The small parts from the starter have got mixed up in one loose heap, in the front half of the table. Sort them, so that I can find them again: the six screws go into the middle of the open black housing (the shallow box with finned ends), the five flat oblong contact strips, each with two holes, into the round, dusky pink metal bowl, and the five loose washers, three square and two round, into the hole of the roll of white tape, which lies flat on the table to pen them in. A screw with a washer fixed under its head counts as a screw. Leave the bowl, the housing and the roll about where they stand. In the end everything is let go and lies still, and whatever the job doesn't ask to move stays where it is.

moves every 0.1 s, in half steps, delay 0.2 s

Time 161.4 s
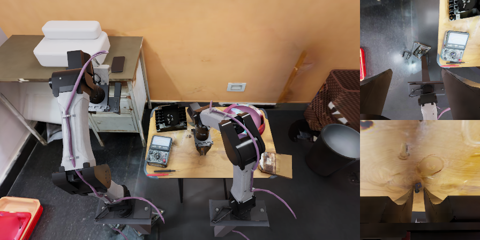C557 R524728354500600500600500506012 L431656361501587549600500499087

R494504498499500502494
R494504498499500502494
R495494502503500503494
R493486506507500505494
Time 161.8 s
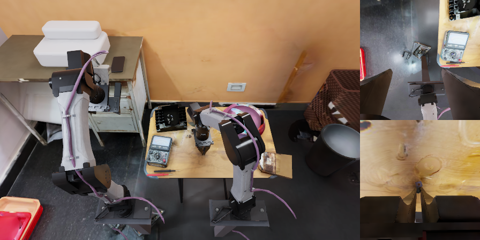C557 R524728354500600500600500506007 L431656361501587549600500499087

R490470509512500507494
R488456514517500511494
R488456512515500511494
R491460505512500507494
R493470501508500506494
R496474500507500505494
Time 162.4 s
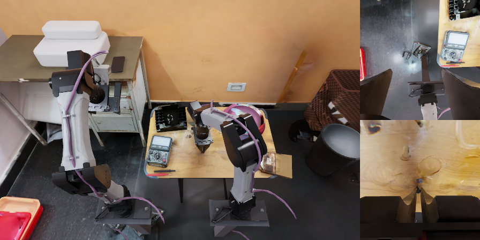C557 R523727356498600504600501506007 L431656361501587549600500499087

R495472502507500505494
R495474502507500505494
R496476500507500505494
R497486497
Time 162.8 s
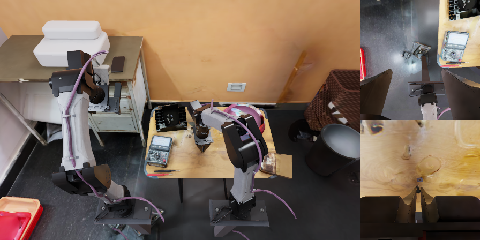C557 R523725356498600506600502506007 L431656361501587549600500499087

R500494496
R500502494
R500504494
R502502496
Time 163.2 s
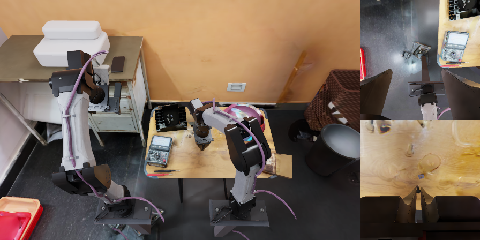C557 R523723357496600509600504506007 L431656361501587549600500499087

hold
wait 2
R488494512502500501494
R479488524505498504494
R455472557512498507494
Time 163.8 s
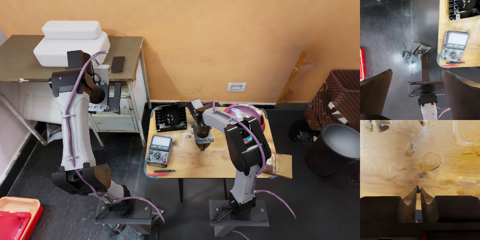C557 R523723356496600508600504506007 L431656361501587549600500499087

R431458584518496510494
R410452601519494512494
R405452604517494511494
R400464610517494511494
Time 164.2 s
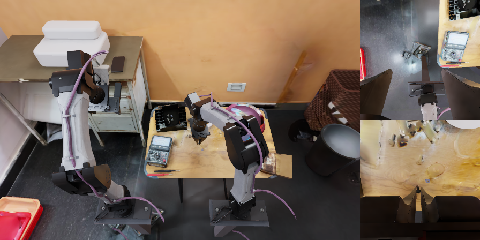C557 R517717365492599515599507508007 L431656361501587549600500499087

R397472613519496512494
R396490611522496514494
R397502607528496516494
R413530590524496514494
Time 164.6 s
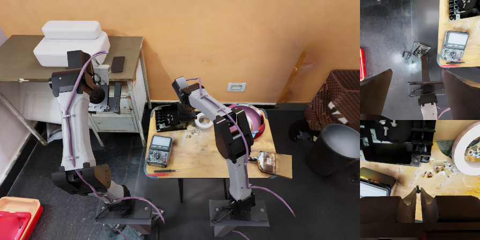C557 R501710383484595526598513513007 L431656361501587549600500499087

R430554569517496511494
R461576536504498502494
R479582515493500495494
R488570504492500494494
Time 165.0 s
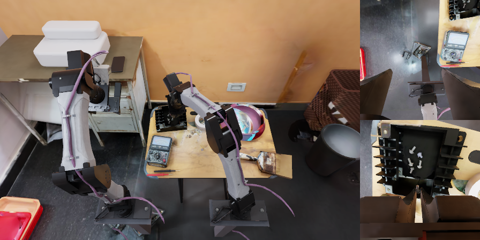C557 R489714397476589538597519517007 L431656361501587549600500499087

R490556504493500495494
R487536505
R486524507
R486518507
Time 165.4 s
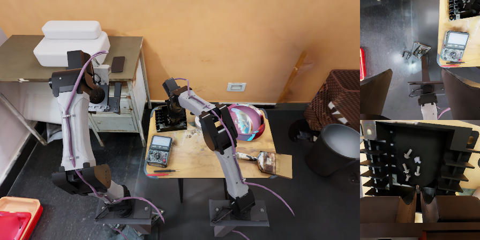C557 R489722397478592534597517517007 L431656361501587549600500499087

R486518507
R486518507
R486518507
R488514508
R492506508
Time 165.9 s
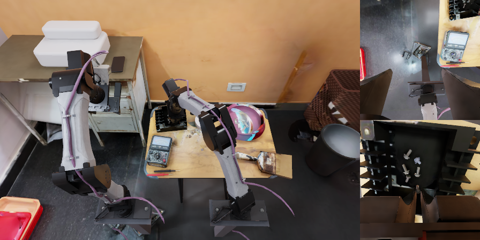C557 R489724397479592533597517517007 L431656361501587549600500499087

R497498507
R500496506
hold
hold
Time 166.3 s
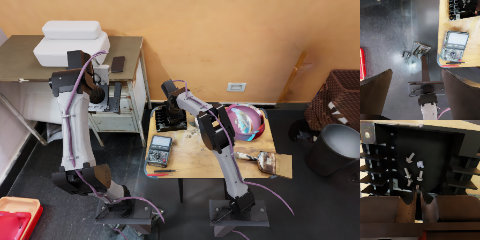C557 R487725398478592533597517517007 L431656361501587549600500499087

hold
hold
R503500499500500500514
R502498501500500500511
R502476501504500502508
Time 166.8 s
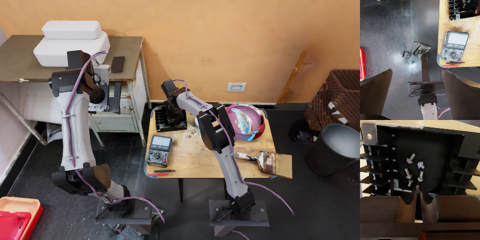C557 R487725398478592534597517517008 L431656361501587549600500499087

R499454502508500506500
R499420502514500508500
R499388502519500512500
R533392468514498508500
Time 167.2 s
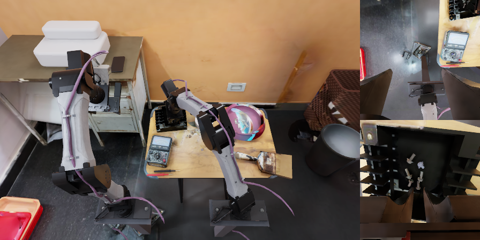C557 R487725398478591534597517517018 L431656361501587549600500499087

R565414432504498502500
R596452399489496491500
R611478388478494485500
R619504385475492481500
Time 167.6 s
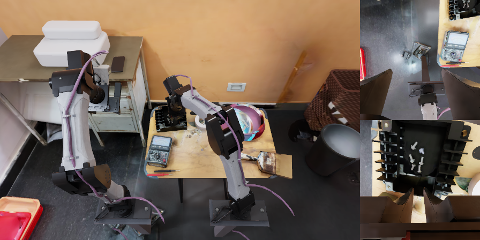C557 R491712392476590537597518518018 L431656361501587549600500499087

R615516385475490483500
R602524391475490483500
R593528400475488483500
R575534423473488482500
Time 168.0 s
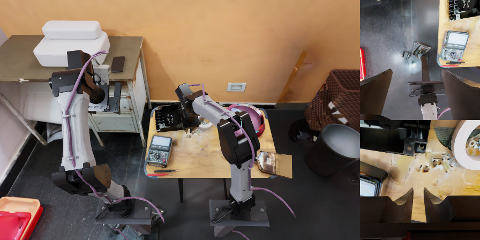C557 R509714374486596522598510517018 L431656361501587549600500499087

R562538439473490482500
R542536466481492488500
R531544476483494489500
R528534479486496492500
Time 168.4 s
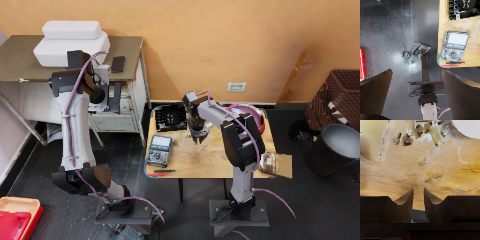C557 R518719363494599509598504520018 L431656361501587549600500499087

R524522484492496494500
R521510485495498496500
R521508487495498496500
R521508487495498496500
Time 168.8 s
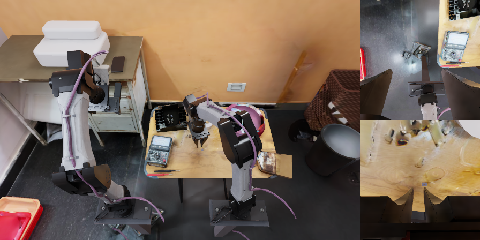C557 R520723362496600504598503522018 L431656361501587549600500499087

R521508487495498496500
R515506489
R509502493
R506498496
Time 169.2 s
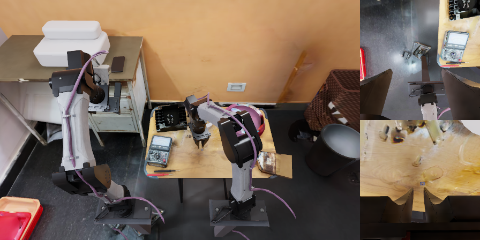C557 R521724361497600503597502522018 L431656361501587549600500499087

R503498499
hold
hold
hold
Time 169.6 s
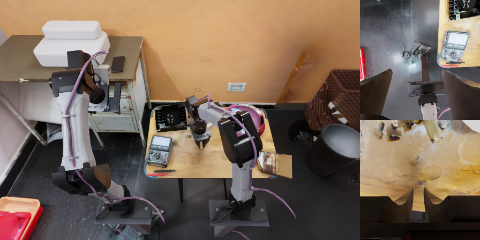C557 R522724361498600502597502523018 L431656361501587549600500499087

hold
R503512503498500499500
R507526505496500498500
R507532503494500498500
R504536502493500497500
R503528499494500498500
R500520500
R499514502
